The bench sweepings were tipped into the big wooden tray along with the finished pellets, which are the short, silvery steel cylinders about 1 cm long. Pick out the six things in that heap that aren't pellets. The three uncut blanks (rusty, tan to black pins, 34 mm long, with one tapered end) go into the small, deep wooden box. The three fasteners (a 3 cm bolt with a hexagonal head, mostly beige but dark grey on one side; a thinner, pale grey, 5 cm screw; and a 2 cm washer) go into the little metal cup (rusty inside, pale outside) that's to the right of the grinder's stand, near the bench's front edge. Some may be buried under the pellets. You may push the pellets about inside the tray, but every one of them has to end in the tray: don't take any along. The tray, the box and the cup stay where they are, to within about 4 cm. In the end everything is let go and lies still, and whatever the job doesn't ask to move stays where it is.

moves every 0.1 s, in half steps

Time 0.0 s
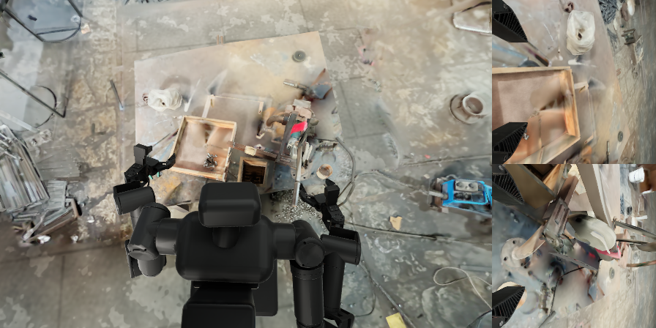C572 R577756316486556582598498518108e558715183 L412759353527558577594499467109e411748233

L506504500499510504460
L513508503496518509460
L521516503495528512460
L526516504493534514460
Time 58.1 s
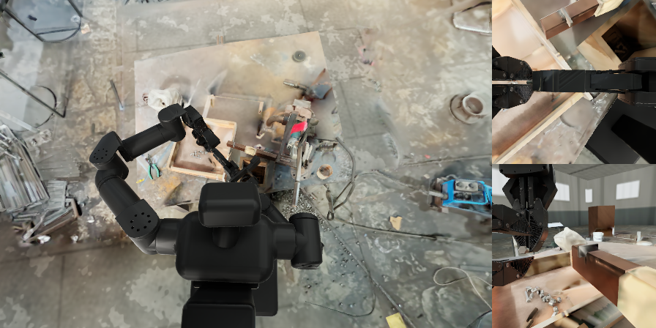C572 R465771353437526573517597480033e561752240 L462774356517597481425500434007e387700312

hold
hold
hold
hold
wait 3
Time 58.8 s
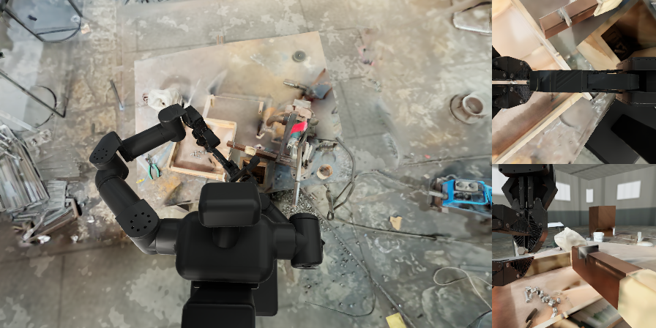C572 R465771353437526573517597481033e562752242 L462774356517597480425499434007e387700312

R500500500500500500467
R500500500498500500467
R500500500498500500476
R500498500500500500489
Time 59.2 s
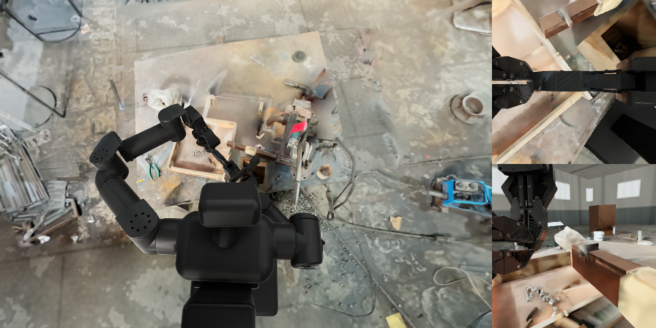C572 R465772353437527573517596480011e562752242 L462774356516597480425499434007e387700312

R500498500500500500489
R500498500500500500489
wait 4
L500500500500500500520
L500500500500500500520
L500500500500500500517
L500500500500500500507
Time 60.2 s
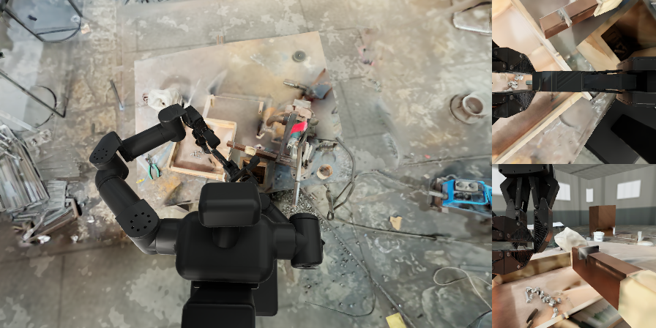C572 R465771353436526573517597480012e562752242 L463774356517597480425500434025e387700312

hold
hold
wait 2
L497498505
L494496508
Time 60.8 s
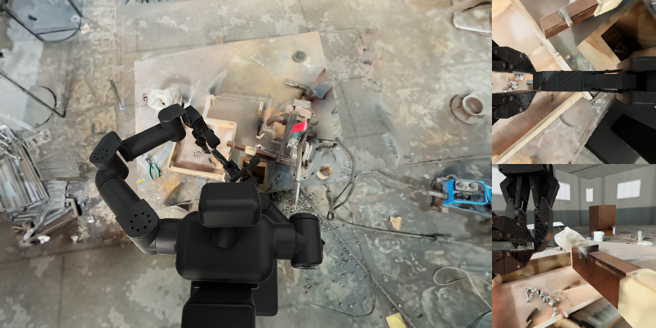C572 R465771353437526573517596480012e563752241 L462774356517597480425499434026e387700312

R525496483502500501490 L490494511
R549490467 L489492513
R539498474 L492492510
R539494474502500501490 L492494510
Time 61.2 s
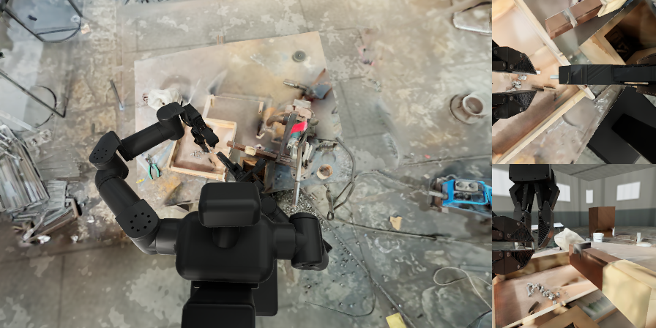C572 R472770349436525573516597482012e569749236 L461773357516597480424499434026e387699313

R549488465503500505490 L490494511
R563492457 L487494514
R540496471500500502490 L490494511
R542494473502502501490 L492500510502500501500
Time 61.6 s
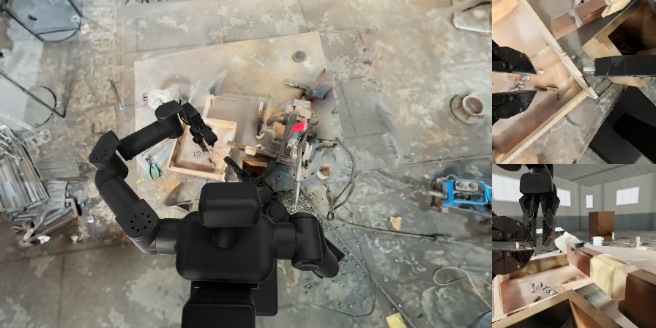C572 R481768343436521574514598484012e578744230 L460773359516597480424499435026e387699313

R553490464502500501490 L490504511
R563490457502500501490 L488506511502502501500
R541494473 L491504506
R540496471500500502490 L497508503502502501500
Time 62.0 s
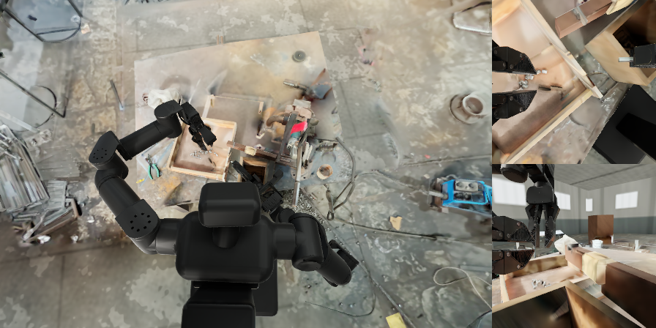C572 R490766336435519574512598486012e587736224 L458774360515597481424500435026e387699313

R553490464 L496514501505502503500
R565492456502500501490e547438459 L498518499
R540496471e525460469 L497512497
R541500469 L496512499500502502500
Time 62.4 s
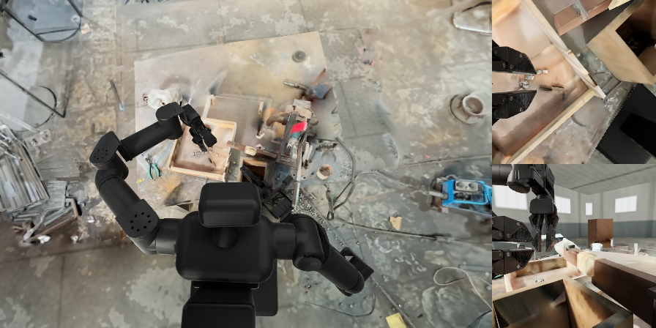C572 R500764330435517574511599487012e595726219 L458776360514598483423500436026e387700312

R550492462498500499490 L496516499503502503500
R561496455 L497520497
R540498469 L499512496502502501500
R539504467494500493490 L500512498
